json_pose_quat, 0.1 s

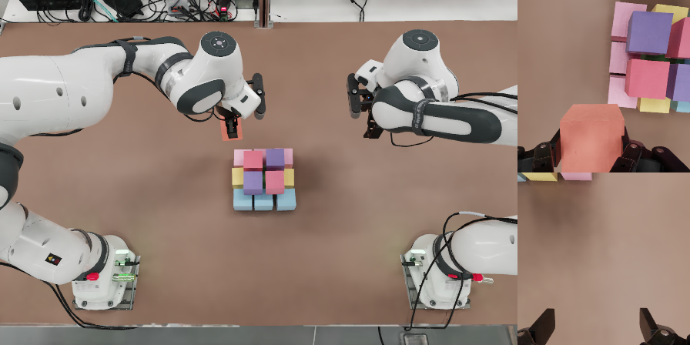R 385 -300 193, 0 0 -100, 100 1 0, 86. L 369 112 208, 4 1 -100, -100 -9 -4, 57. Camera -93 29 1035, 35 0 -94, 0 -100 0
{"right": {"position": [0.385, -0.300, 0.193], "rotation": [0.000, 0.702, 0.712, 0.002], "gripper": 0.086}, "left": {"position": [0.369, 0.112, 0.208], "rotation": [0.016, -0.739, 0.674, -0.010], "gripper": 0.057}}

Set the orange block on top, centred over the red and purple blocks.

{"right": {"position": [0.385, -0.299, 0.193]}, "left": {"position": [0.303, 0.049, 0.225], "rotation": [-0.002, -0.721, 0.693, 0.002], "gripper": 0.017}}
